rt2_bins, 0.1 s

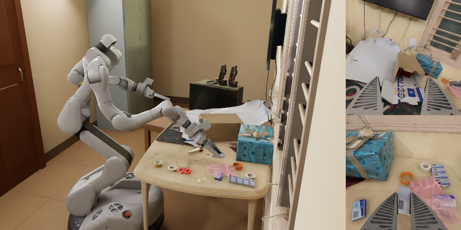R 685 -220 75, 74 -9 -67, -12 -99 0, 31. L 351 251 246, 95 -3 -32, 8 -95 30, 119. Camera 573 -1834 894, -9 94 -34, 100 9 0

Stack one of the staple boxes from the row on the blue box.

0 130 150 128 128 128 143 199 128 128 128 128 128 128 3
